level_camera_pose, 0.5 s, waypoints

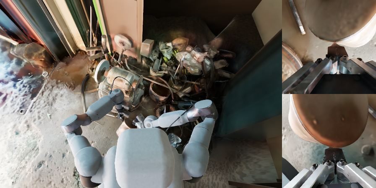R -27 1351 249, -38 93 -4, 71 31 64, 0. L -125 1346 338, 7 93 -36, -40 -31 -86, 0. Camera 1503, 2 92 40, 100 -2 0
R493838312462593496571531564000 L469837335507593464460469414000

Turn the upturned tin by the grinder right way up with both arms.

R476839305449585488569548554000 L455839325495586450460452422000
